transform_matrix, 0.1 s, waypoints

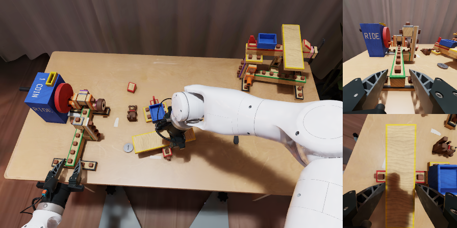R 421 -15 56, 2 26 -96, 94 32 11, 63. L 307 318 41, 96 -1 -26, -1 -100 0, 49. Camera 105 -46 829, 47 3 -88, 7 -100 0
right matrix: -0.337 0.941 0.019 0.421 0.910 0.320 0.264 -0.015 0.243 0.106 -0.964 0.056; gripper: 0.063
left matrix: 0.262 -0.005 0.965 0.307 0.001 -1.000 -0.006 0.318 0.965 0.003 -0.262 0.041; gripper: 0.049

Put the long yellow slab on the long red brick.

right matrix: -0.334 0.943 0.017 0.421 0.911 0.317 0.264 -0.016 0.244 0.104 -0.964 0.056; gripper: 0.022
left matrix: 0.261 -0.011 0.965 0.306 0.000 -1.000 -0.011 0.319 0.965 0.003 -0.261 0.041; gripper: 0.050
